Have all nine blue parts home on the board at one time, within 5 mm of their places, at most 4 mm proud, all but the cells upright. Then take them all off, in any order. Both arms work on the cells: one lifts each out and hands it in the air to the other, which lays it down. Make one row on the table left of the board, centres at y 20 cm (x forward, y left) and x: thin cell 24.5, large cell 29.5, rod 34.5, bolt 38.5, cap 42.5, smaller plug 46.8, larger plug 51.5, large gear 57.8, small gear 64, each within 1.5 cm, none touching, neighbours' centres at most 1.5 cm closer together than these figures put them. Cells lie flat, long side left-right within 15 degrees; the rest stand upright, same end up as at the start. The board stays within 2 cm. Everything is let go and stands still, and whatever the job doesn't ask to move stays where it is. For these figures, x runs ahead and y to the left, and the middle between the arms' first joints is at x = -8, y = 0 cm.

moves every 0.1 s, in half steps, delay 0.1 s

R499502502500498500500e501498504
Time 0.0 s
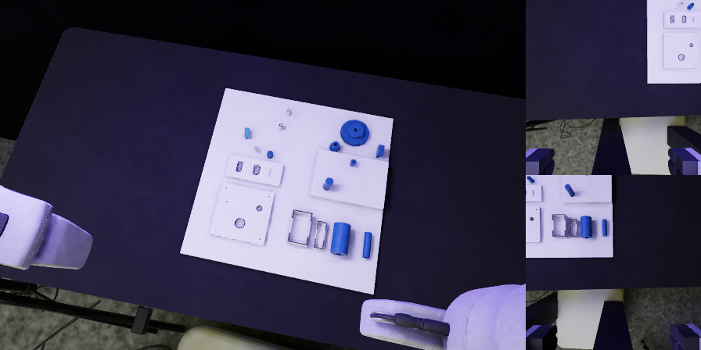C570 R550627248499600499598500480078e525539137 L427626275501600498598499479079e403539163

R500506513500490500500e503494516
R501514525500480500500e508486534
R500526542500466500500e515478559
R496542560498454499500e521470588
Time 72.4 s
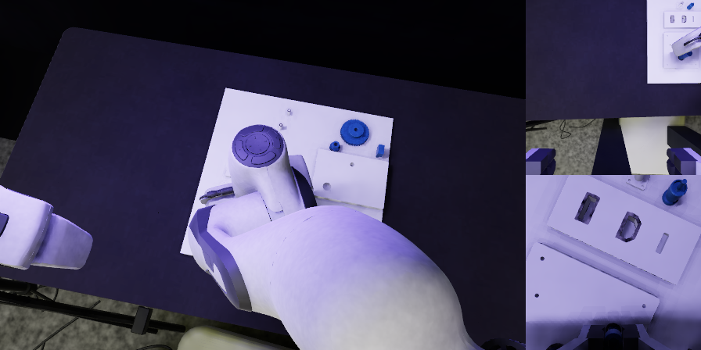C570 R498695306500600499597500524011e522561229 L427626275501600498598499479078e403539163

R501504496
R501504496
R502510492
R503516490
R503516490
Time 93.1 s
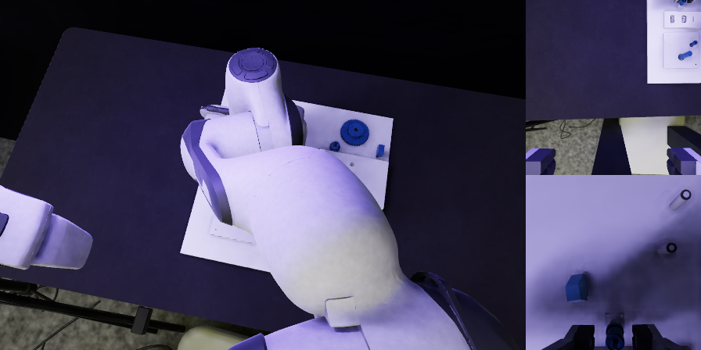C570 R496694338500600501598500480026e518580240 L427626275501600498598499479078e403539163

R491432508498492499500
R484448518498486499500
R480472525496482499500
R483492522496484499500
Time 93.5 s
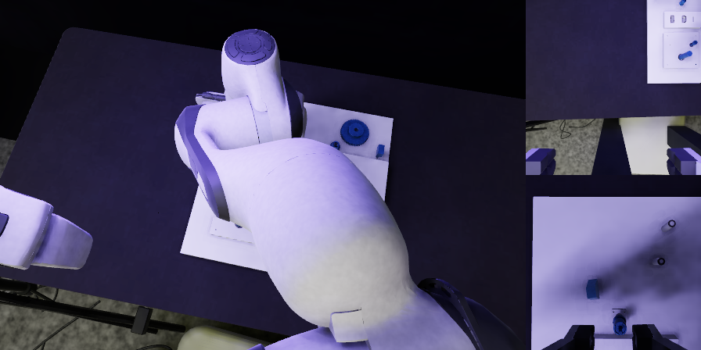C570 R495686341500600501598500482026e518577239 L427626275501600498598499479078e403539163

R485508522496484499500
R488518524498486499500
R491522522498486499500
R492520520498488499500
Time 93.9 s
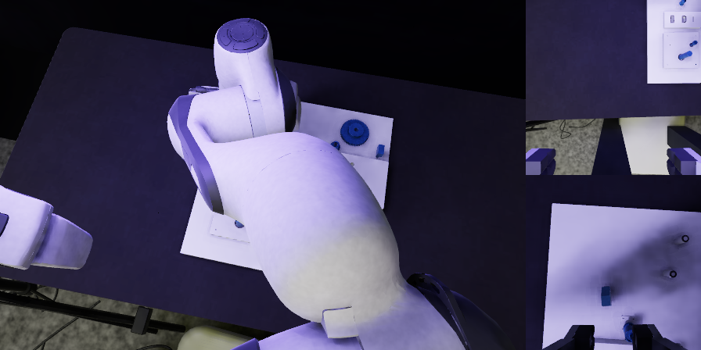C570 R492685344500600501599500487026e517580240 L427626275501600498598499479078e403539163

R492516519498488499500
R493516515498490499500
R496516511498492499500
R498514506496492499500
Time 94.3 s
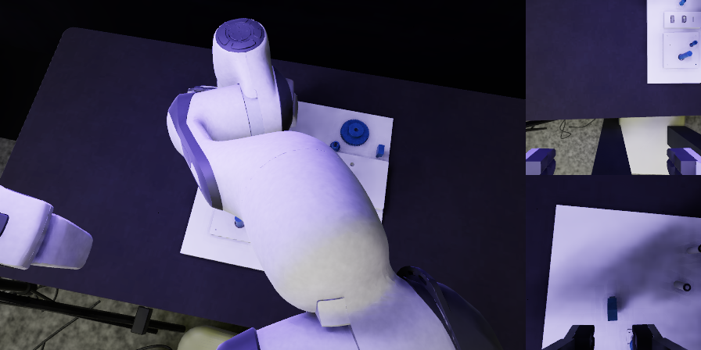C570 R491688346499600501600501490026e516584242 L427626275501600498598499479078e403539163

R501510504496494499500
R501504503499494497500
R501500503499494497500
R502498501499494497500
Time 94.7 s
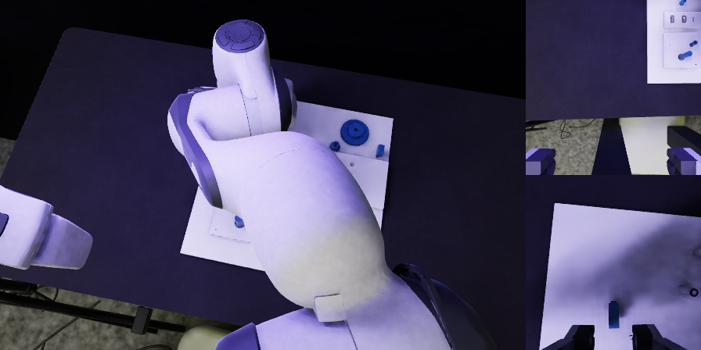C570 R491690347499600501600501491026e516586242 L427626275501600498598499479078e403539163

R502498501499494497500
R502500501
hold
hold
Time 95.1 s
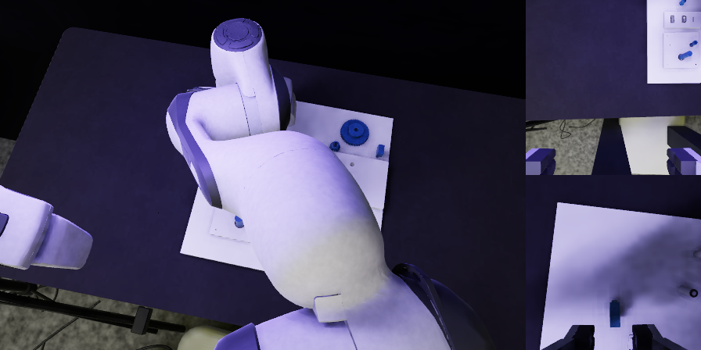C570 R491689347500600500600500493026e516586242 L427626275501600498598499479078e403539163

R504502501
R504514501
R502522501
R500526500
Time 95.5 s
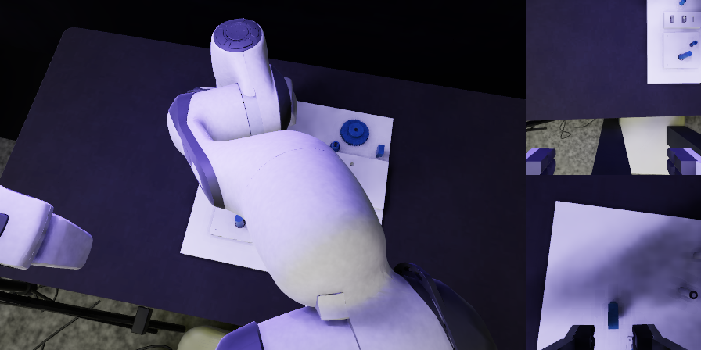C570 R491690347501600500600499493026e517586243 L427626275501600498598499479078e403539163

R497528501
R497524503
R496522505
R496520505
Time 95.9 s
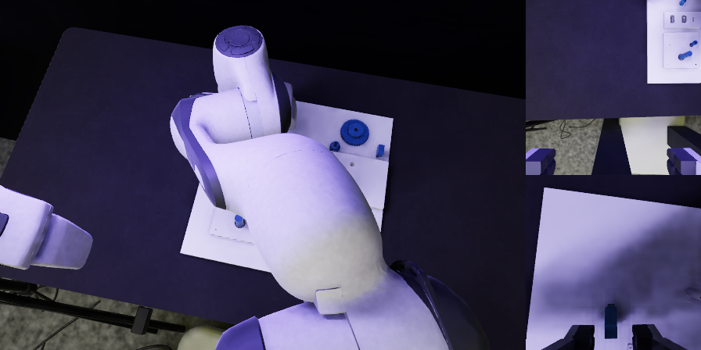C570 R491694346501600499600499493026e517589244 L427626275501600498598499479078e403539163

R496518505
R496512505
R496506505
R496500505
